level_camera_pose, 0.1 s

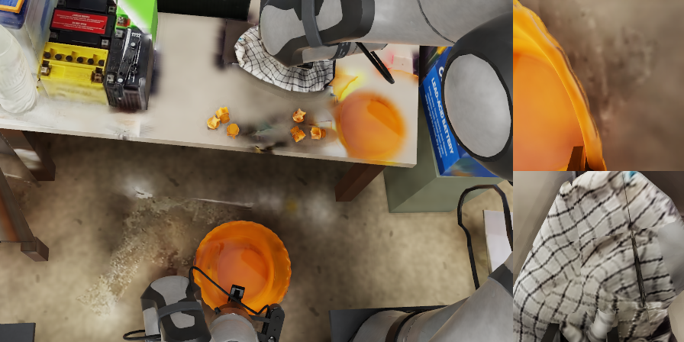R 191 835 556, 0 99 11, 8 -11 99, 32. L 106 1182 128, 8 94 34, -21 35 -92, 5. Camera 1234, 13 93 35, 99 -14 0
R548709389500599511508489599032 L526795282508594534479535408005

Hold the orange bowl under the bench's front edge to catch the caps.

R548708390500599511507489599000 L529783285507594534481534408000
